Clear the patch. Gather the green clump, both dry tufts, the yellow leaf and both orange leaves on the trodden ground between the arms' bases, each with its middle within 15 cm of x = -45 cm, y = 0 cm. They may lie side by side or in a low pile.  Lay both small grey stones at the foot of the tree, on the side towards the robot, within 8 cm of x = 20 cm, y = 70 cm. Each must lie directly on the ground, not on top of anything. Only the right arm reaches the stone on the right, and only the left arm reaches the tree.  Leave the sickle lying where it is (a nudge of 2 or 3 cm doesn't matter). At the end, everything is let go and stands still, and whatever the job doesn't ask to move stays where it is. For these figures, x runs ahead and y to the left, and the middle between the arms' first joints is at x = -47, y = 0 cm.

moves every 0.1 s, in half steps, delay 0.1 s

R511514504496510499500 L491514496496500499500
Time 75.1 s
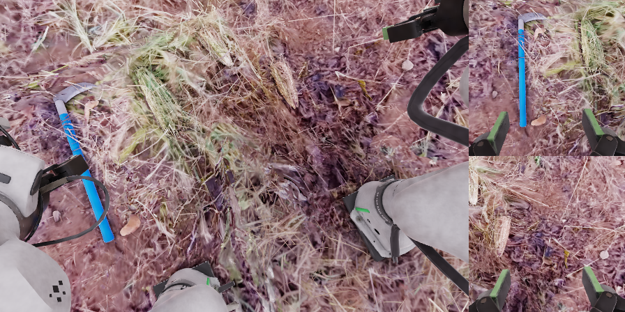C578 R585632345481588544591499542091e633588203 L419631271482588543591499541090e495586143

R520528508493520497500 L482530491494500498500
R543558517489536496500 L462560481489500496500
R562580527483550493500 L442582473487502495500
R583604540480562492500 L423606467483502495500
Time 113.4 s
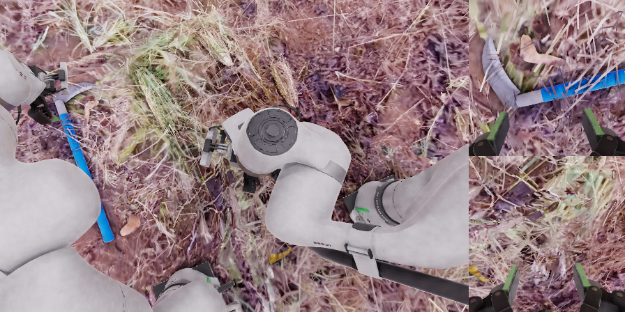C578 R509682286497600503524498597073e609563243 L373708331501600498517498401091e433588245

R442506673493544491500 L521562502500518500500
R442508677493544491500 L508548501500512500500
R446510679492544493500 L502528501500508500500
R449510682492544493500 L500514500500506500500
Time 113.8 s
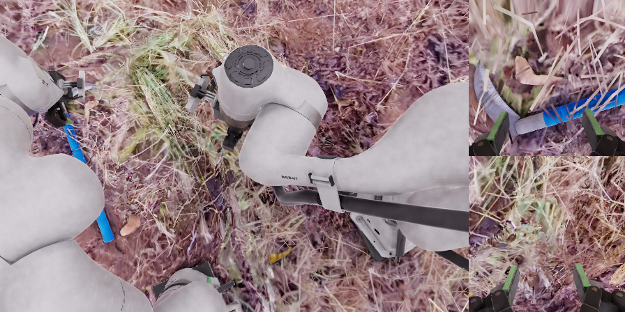C578 R501680310497600503543499590073e598562257 L376716331501600498512498401091e432590247

R454512686492544493500 L500506500
R457512688493544491500 L499504502
R462516692493544491500 L499504502
R466518693495544491500 L499504502
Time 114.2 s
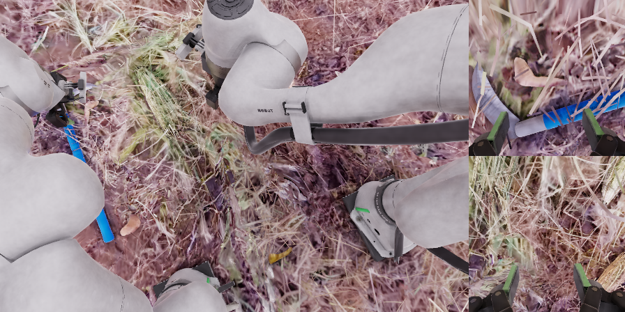C578 R494678334496600502560501580073e590565274 L376717331501600498511498401091e432590247

R471526697495546491500 L500504500
R474532699495546491500 L500504500
R481546686495542491500 L498504499
R487560673495538491500
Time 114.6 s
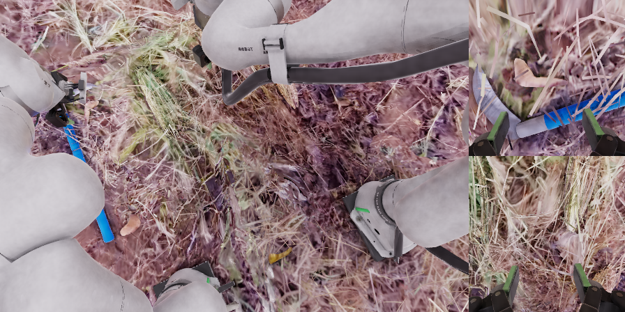C578 R489677358496600502574502567073e583572289 L377717332501600498509498400091e432591248

R494576640496532490500
R501584610496526490500
R506580578498518488500
R511568558498512488500
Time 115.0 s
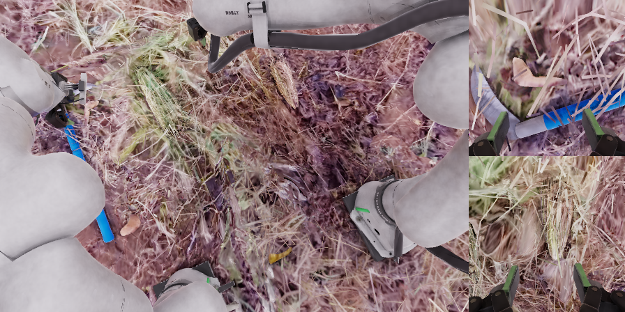C578 R487684373495600500581504558073e578580300 L376717331501600498509498400091e432591248

R515552543500510489500
R518538535500508489500
R522532532502508490500
R525530529503508488500
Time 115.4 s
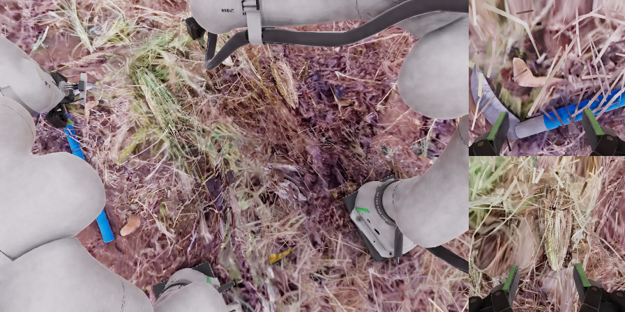C578 R485687375495600499582505557073e576583303 L376717331501600498509498400091e432591248

R525530529501508487500
R526532527501508487500
R521528523499506491500
R512522518500504494500
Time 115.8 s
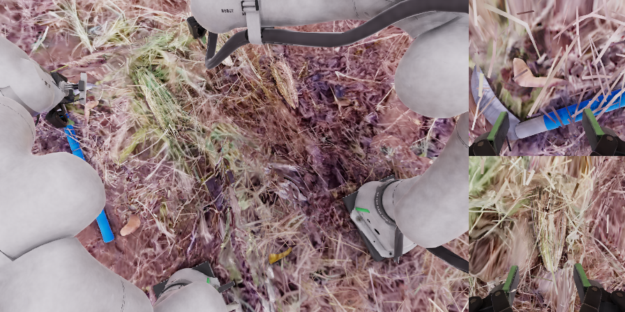C578 R488689377499600500583501555073e576584304 L376717331501600498509498400091e432591248

R505512509
hold
R499494497
R500492496
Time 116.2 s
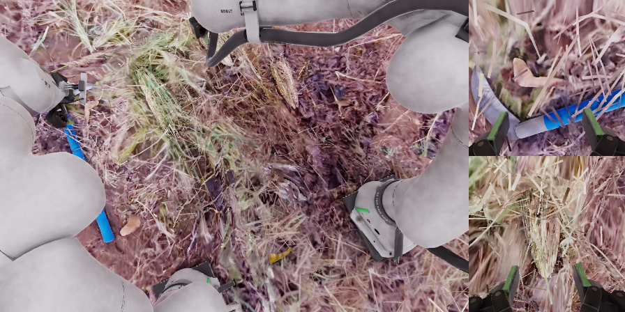C578 R488691379500600500584500554073e575586305 L376717331501600498509498400091e432591248

R501494496
R503496497
R505498498
R505498498
R505498498
R505498498
R505498498
R505498498 L514500503
R504498495 L527502507
R504498495 L541502510499498502500
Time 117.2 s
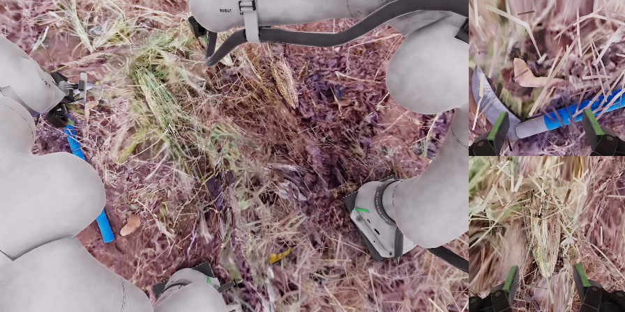C578 R488690379500600500584500554073e575585305 L377717332501600498509498400091e433591248

R504500495 L550504509
L540514503
L526524495
L511538489499494502500
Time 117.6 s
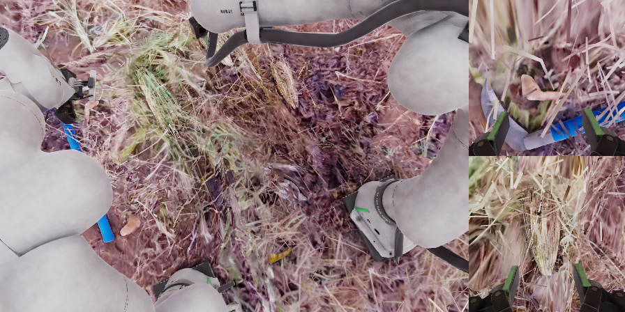C578 R489690378501600500584499555073e575585305 L383719335501600498507498400091e434591249

L503550488499494502500
L500552489499494502500
L500548494499494502500
L500536496499494502500
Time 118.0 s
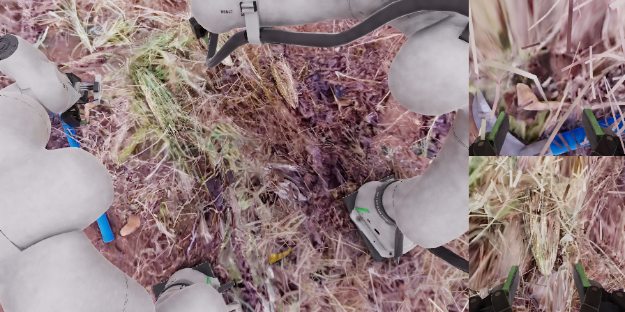C578 R489690378501600500584499555073e575585305 L383725333501600498507498400091e434593251

L501526496499494502500
L499516497499494502500
L499508497499494502500
L499506497
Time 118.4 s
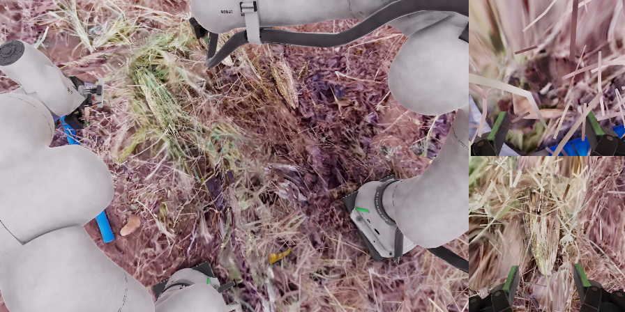C578 R489690378501600500584499555073e575585305 L383728333501600498507498400091e433594252

L498504499
L500504500
L500504500
L500504500
L501504498
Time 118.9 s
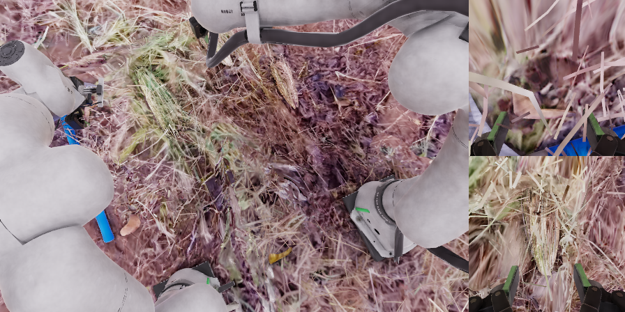C578 R489690378500600501584499555073e575585305 L383728333501600498510498400091e433594252

hold
hold
hold
hold
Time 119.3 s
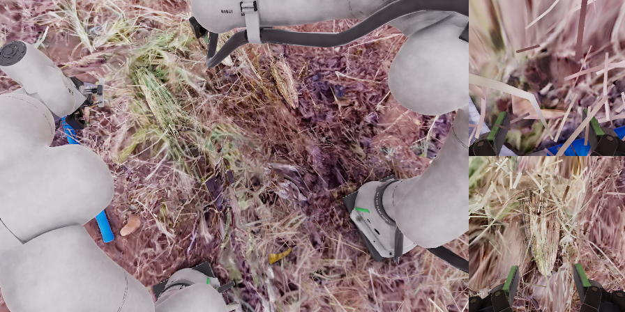C578 R489690378500600501584499555073e575585305 L383728333500600498510498401091e433595252

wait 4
L499502497
hold
L499506497
L498510499
L500512500498500499500
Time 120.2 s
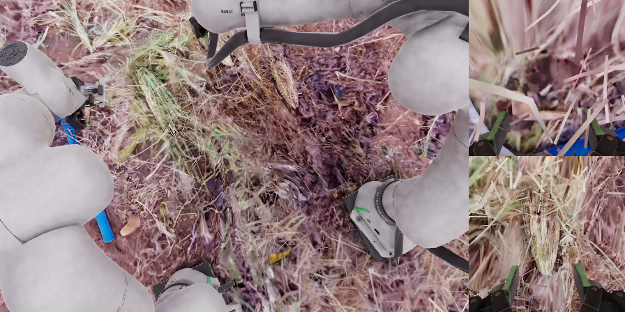C578 R489690378500600501584499554073e575585305 L383729333500600498510498401091e433595252

L500514500
L499512502
L499510504
L498506506
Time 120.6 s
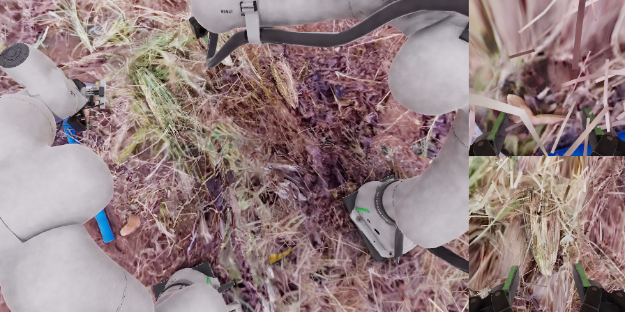C578 R489690378500600500584500555073e575585305 L384730332500600497510497401091e433595252

L498504506
L496502505
L496502505
L496502505498498499482
L496502505498498499482
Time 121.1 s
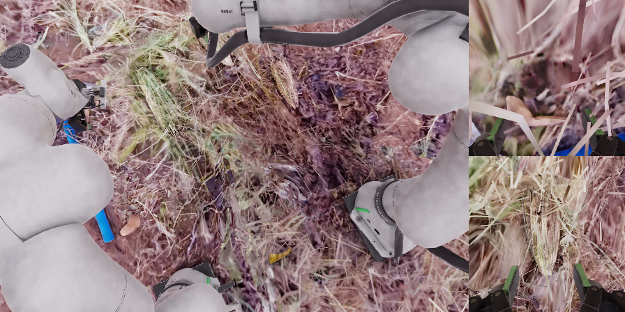C578 R489690378500600500584500555073e575585305 L384731332500600497510497401088e433596252

L496502505498498499484
L500498500498500499494
hold
L501500496
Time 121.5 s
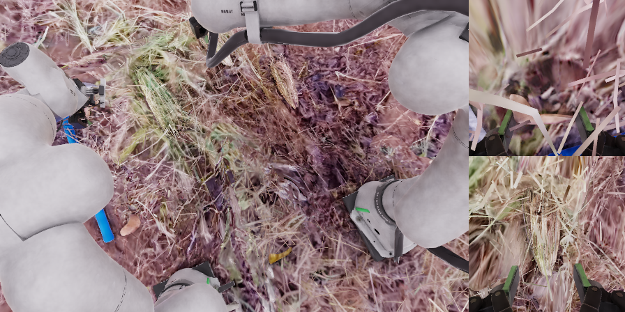C578 R489690378500600500584500555073e575585305 L383730333500600497511497401077e433596253

L501500496
L501500496
L501500496
L501500496
L501500496
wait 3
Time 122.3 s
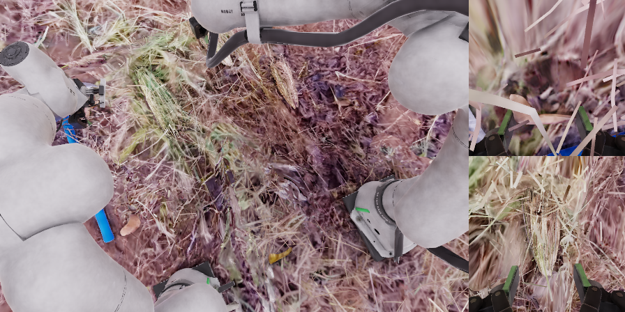C578 R489691378500600500584500555073e575585305 L383730333501600497511497401077e433596253

hold
R496520505500498500500 L503482497500498500490
R493540508500496500500 L507464499
R489566511500494500500 L523430496499494502490
R488582514500492500500 L537398493499490504490
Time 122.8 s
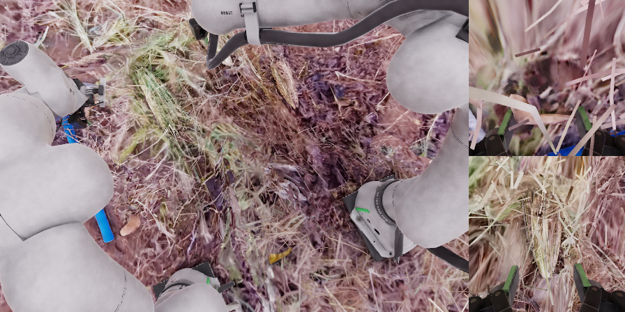C578 R488694378499600500583501556073e574587306 L383729333501600496511496401077e434594252

R492578514501494498491 L565360487498486506490
R496566516501496498491 L591338478499484508490
R498546516503498497484 L613332465499480508490
R500532517505498498491 L626334454498478510490
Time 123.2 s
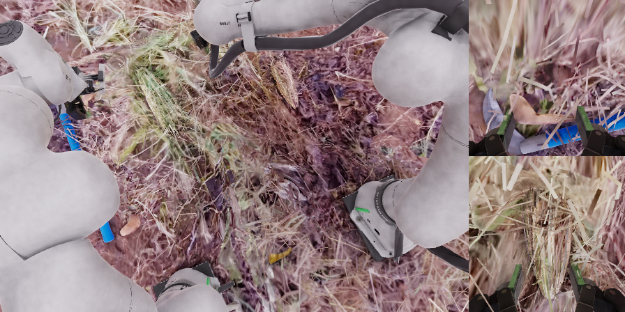C578 R487706378498600497582503557062e572591310 L392710335499600495519496402077e441585246

R500522517506498496493 L645366439498478510490
R500518515506498496500 L659398432500476511490
R502516516506498496500 L673436423501476509490
R500516515506498496500 L680462417503476510490
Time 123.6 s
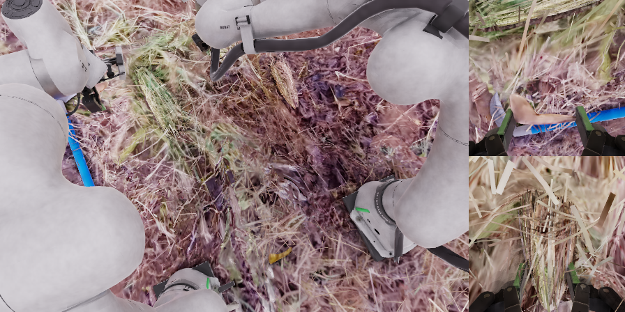C578 R487709378498600497582504557055e572593311 L413693331494600493530495405077e452573235

R501516513507498494500 L680474410503478510490
R501514513507498494500 L676476409506478511490
R501510513507498494500 L671474407509480510490
R499506513506498496500 L667474405512482509490
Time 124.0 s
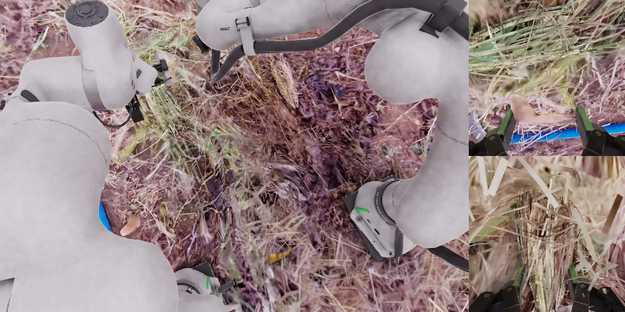C578 R487711378498600497582504557055e571593311 L440691321490599491541495409077e462567224

R499502513506498496500 L660474400514484508490
R501502513507498494500 L657474397515486506490
R499502513506498496500 L652474390516488504490
R499502508 L650474388514490501490
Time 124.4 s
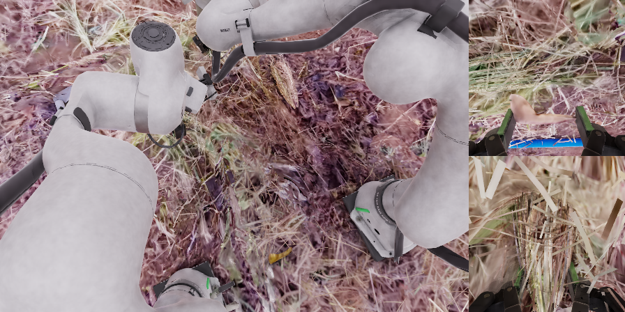C578 R487711380499600499581501558055e571594311 L464688309487599492547499412077e469563211

R499502504501502498463 L648476383515492500490
R499500502501502498463 L648478378514494497490
R502500501501502498466 L642482371513496494490
R503500499501502498476 L637486367512498492490
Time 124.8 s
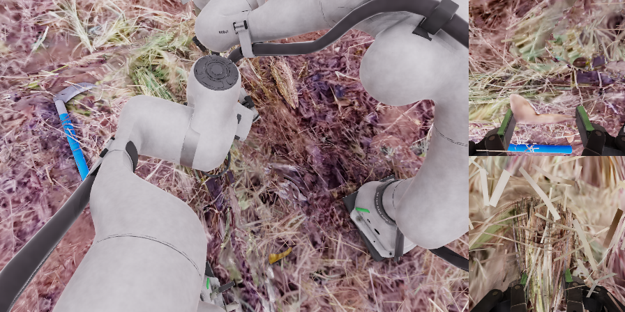C578 R486711380499600500581500558040e570594311 L487686294486599496548503413077e473561196

R503502497498502499478 L630492363510500491490
R503502497498502499478 L625496360508502490490
R503500497498500499478 L615518358506504490490
L608538360506506490490
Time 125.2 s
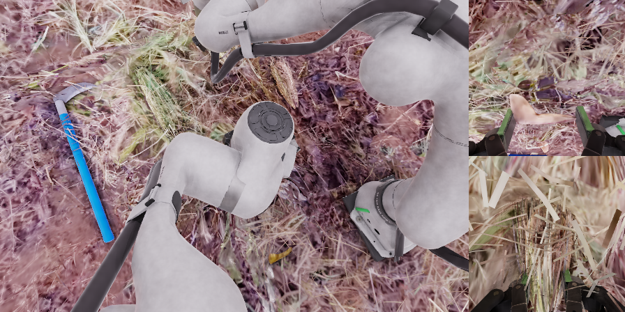C578 R486711380500600501582500558040e570594311 L508686275489599498546503411077e474562183

L592572371504506491490
L585600385504506489490
L572626400502506490490
L567644408500504489490
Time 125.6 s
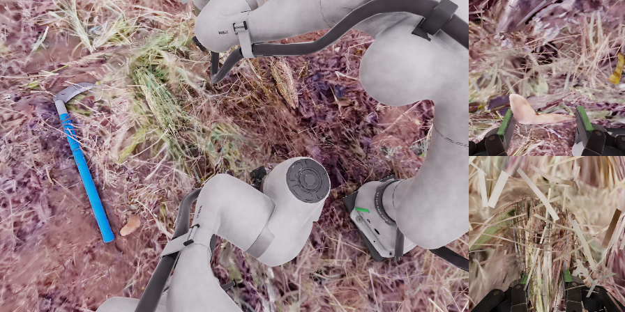C578 R487711380500600500582500558040e570594311 L522697257491600499542503409077e475563180

L556648423496504490490
L553644433494502489490
L538624453493500491490
L530606469492498493490
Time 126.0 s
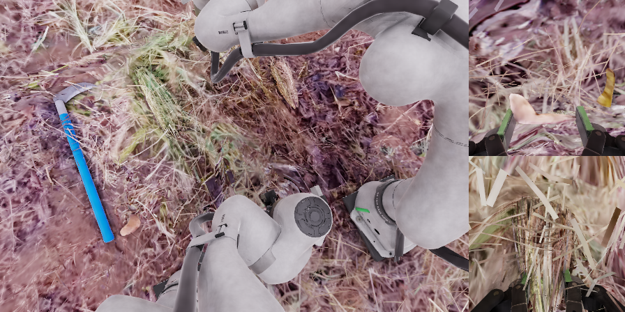C578 R487711380500600500582500558040e570594311 L529717247492600499538502407077e480562196

L520582482492496493490
L519562490495494491490
L517544496497494492490
L513530499499494493490
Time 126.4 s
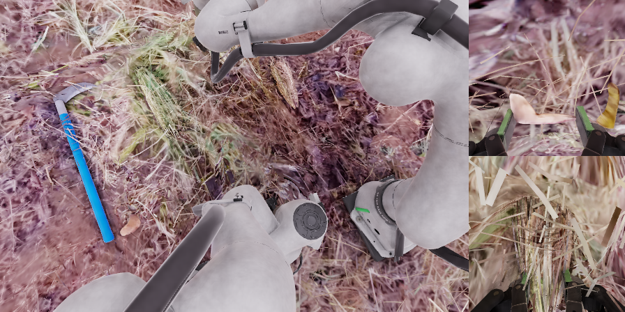C578 R487711380500600500582500558040e570594311 L530727245493600496538499407077e484565214

L511520500500494494490
L512512498500496494490
L512506496502496494490
L510502496
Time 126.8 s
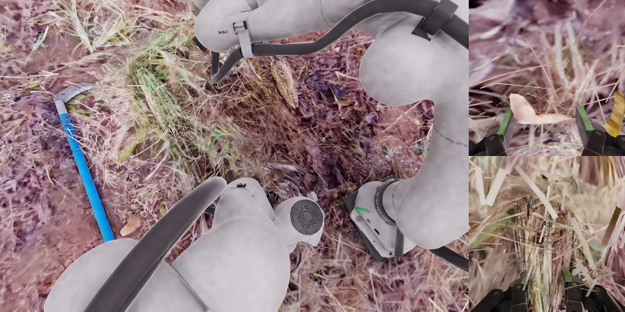C578 R487711380500600500582500558040e570594311 L530730245494600495539498408077e485566220

L510500497502498494514
L510500497502498494514
L507500499502498494514
L506500496501498496506
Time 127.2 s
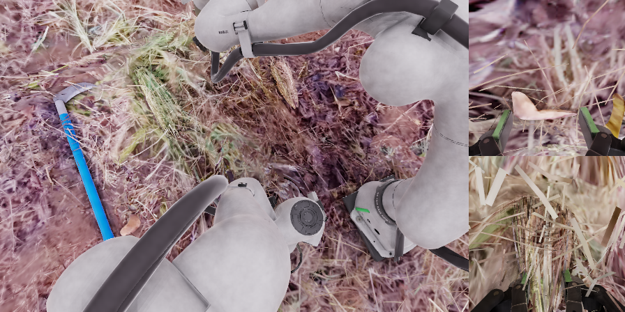C578 R487711380500600500581500558040e570594311 L531730245495600496540498408091e485567220

L500500494
L498500495
L497500497
L496498499
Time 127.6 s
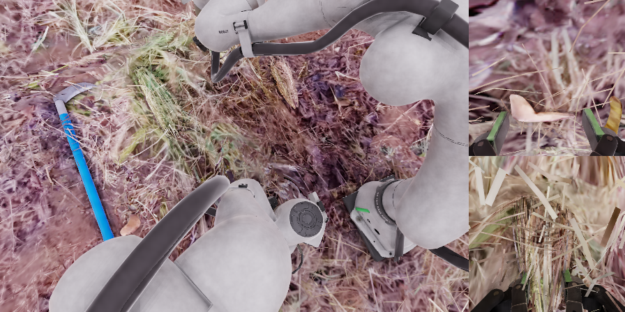C578 R487711380500600500581500558040e570594311 L532730244496600496540498408091e486567220

hold
hold
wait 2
L497480503500496500500
L494462504499492502500
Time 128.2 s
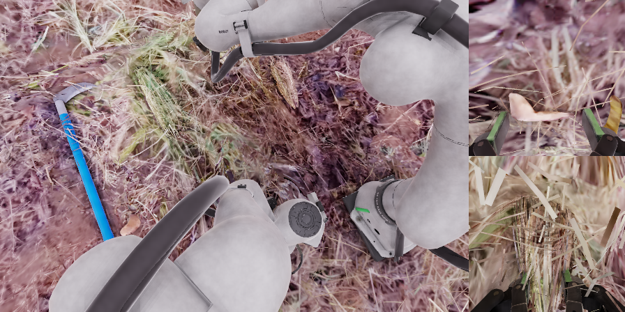C578 R487711380500600500581500558040e570594311 L532730244497600495542497409091e485566218

L480428513500480504500
L459400527501468509500
L434370540502454512500e458472270
L417348551504446512500
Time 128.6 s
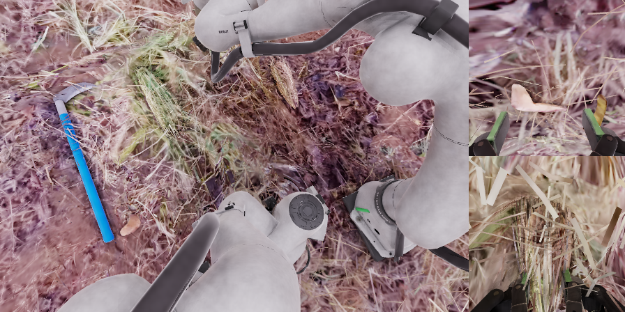C578 R487711380500600500581500558040e570594311 L530721245497599490558494419091e483564204

L408340553502440512500
L402338551501438509500
R500482500500504500490 L390354549499434508500
R501464498503506499490 L379370549495430507500
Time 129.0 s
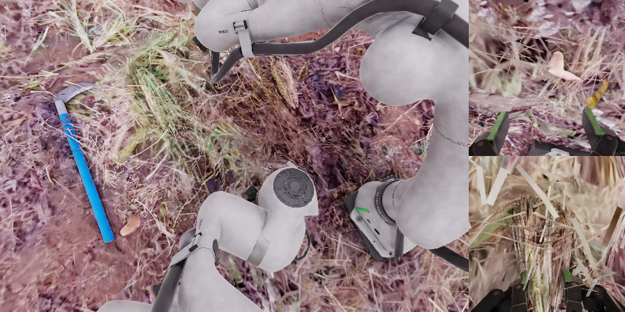C578 R487711380500600500581500558040e570594311 L517699254496599489581497441091e477564178

R504428491503512497490 L364402545493428506500
R507394483506518496490 L349428543491428507500
R518360455507526492490 L335462531488428508500
R526342429510530491490 L330486520486428507500
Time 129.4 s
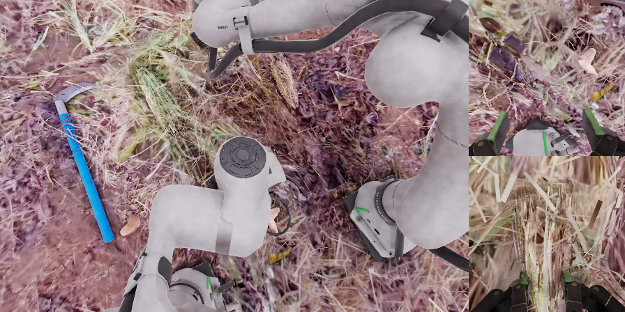C578 R486702379500600500585500553040e572589307 L497687261500599486597496474091e477567166

R540358389513536490490 L327508502485428505500
R552380359515540489490 L327522485485428505500
R565424337517544490490 L331530465486428503500
R574456325519546490490 L335532454484428502500
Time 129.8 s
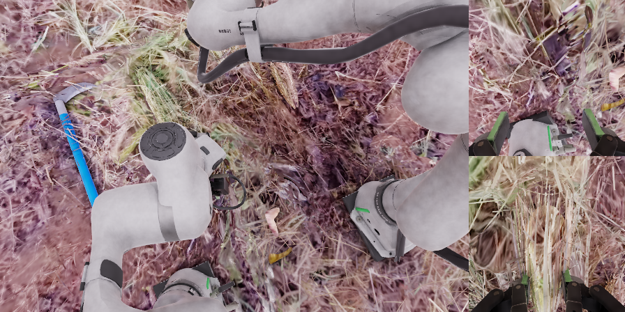C578 R488684362504600504592495538040e577577293 L473689261506598483599496512091e482567168

R579480325520546493490 L341534441485430500500
R576490330525546497490 L344536433487430499500
R574496336528544500490 L351540421487430499500
R571496339529542503490 L356542412488428497500
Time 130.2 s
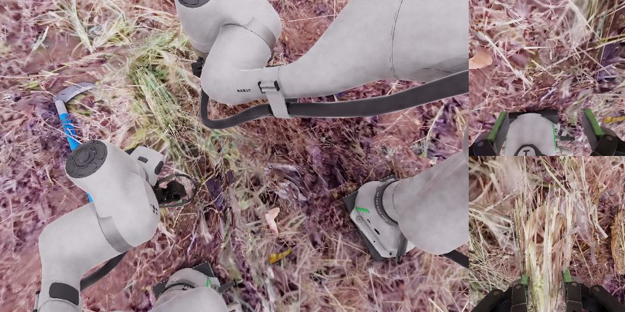C578 R496683334510599509598489516040e585567277 L450694252514597482588496547091e485566173

R568494340528538505490 L375556413488434497500
R567492344527534509490 L392568420488442497500
R563490347526528510490 L422576436488456497500
R561490348523522513490 L444578452488466497500
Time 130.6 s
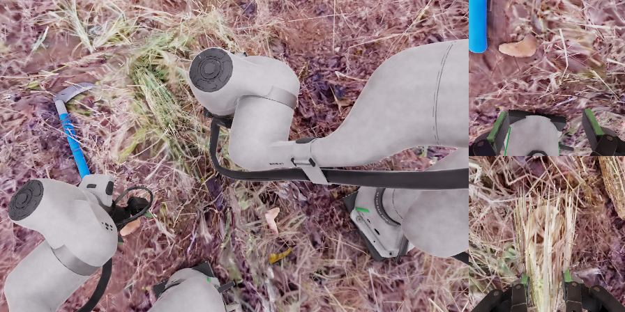C578 R504685308512598516599488499040e594563262 L434702241521597485569496572091e483564181

R558490344519516516490 L463564468490480498500
R555492341515512517490 L474550479492490499500
R552496342510506519490 L480532486492496499500
R550500343508500518490 L483518489494500500500
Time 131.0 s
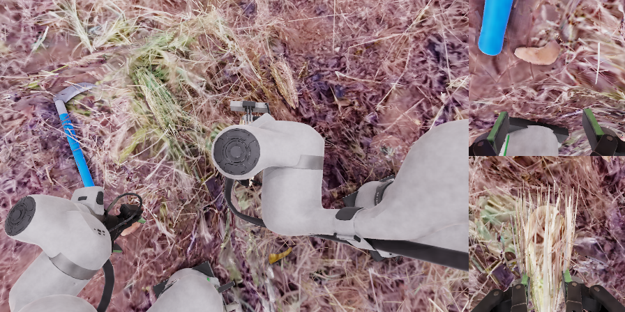C578 R512687283509597520599492493040e606562249 L432710238524596485562496578091e476561189

R546510346503494519490 L482508491
R544518347500488517490 L481502493
R542524347496482516490 L481500493
R538528345492478514490 L481500493
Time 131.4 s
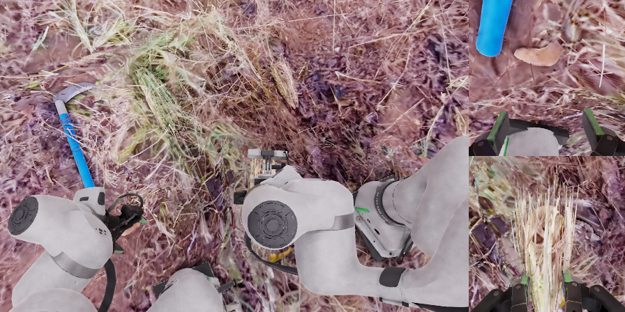C578 R520692258504598519600496499040e617563242 L431710237524596485563497578091e474561190

R537530343488476513490 L483502493
R535532342487474510490 L491502496
R534534339486470507490 L496502499
R533536337485468505490
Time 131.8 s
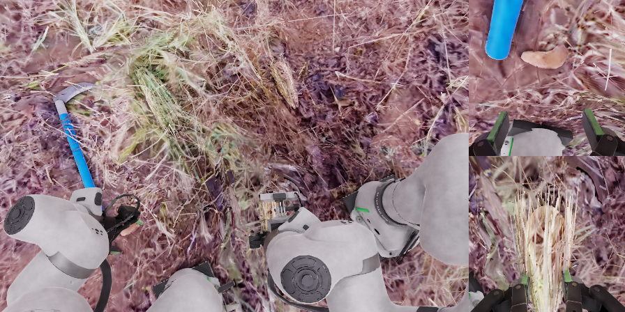C578 R528698235498599514599500514040e622564241 L429711237523596483563498578091e473561191

R532550334484468502490
R530566333483470500490
R522586358484474496490
R516602379484476491490
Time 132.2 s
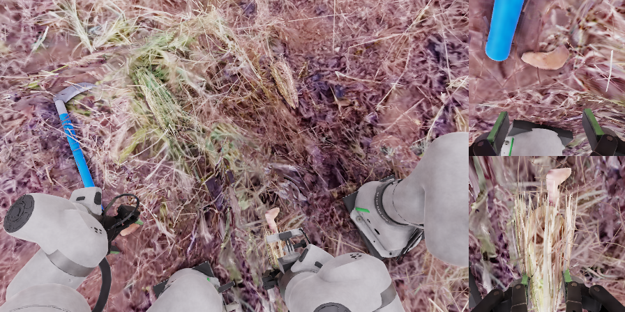C578 R534706214495599509595502531040e615563242 L429711237524596483563498578091e472561192

R503598411484480491490
R494592429481486488490
R489572442478492489490
R486556449480498490490
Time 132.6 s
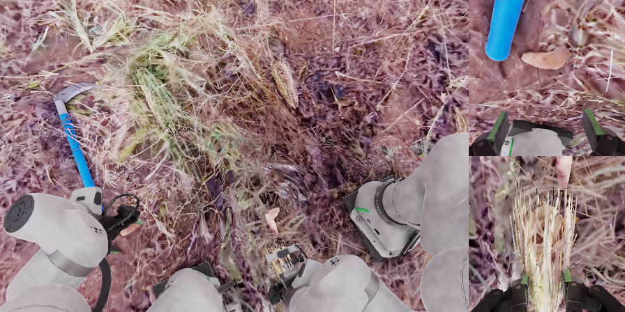C578 R537719207497600506591500541040e595564246 L429711237524596483563498578091e472561192

R484538459485502494490
R484526465491502496490
R485516468494502500490
R485508473
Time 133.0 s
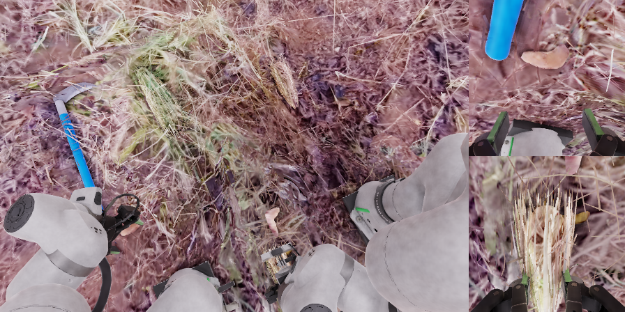C578 R537725205502600501591498541040e581566251 L429711237524596483563498578091e472561192

R484502476
R482500480
R482498480498502506536
R481498482498502506536
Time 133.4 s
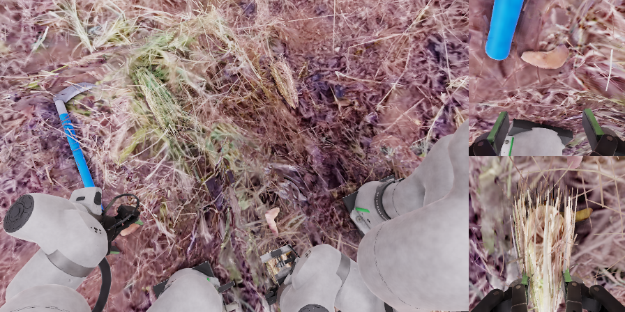C578 R537726204502600501591498541040e578567251 L429711237524596483563498578091e473561192

R484496481498502506536
R487496484499500504526
R491498490499500502517
R495500496500500500507
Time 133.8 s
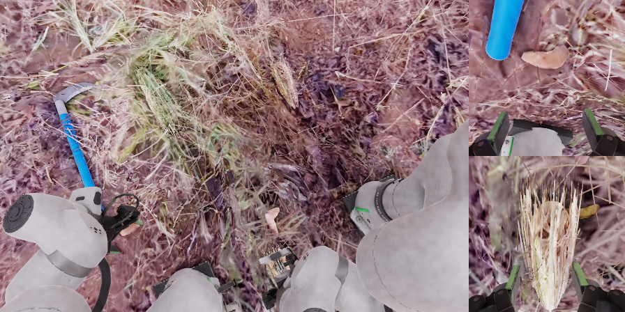C578 R535725202500600500591500541076e578567251 L429710237524596483563498578091e473561192

hold
hold
hold
hold
